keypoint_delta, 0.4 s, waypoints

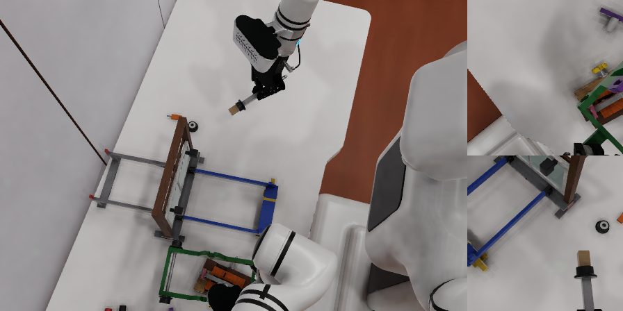R 54 827 473, -22 96 -15, -55 1 84, 10. L 63 847 81, 0 100 -1, -57 1 82, 13. Camera 949, 0 93 37, 100 0 0

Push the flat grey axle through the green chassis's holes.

R492492489506498493510499471 L525500561506499492490500513
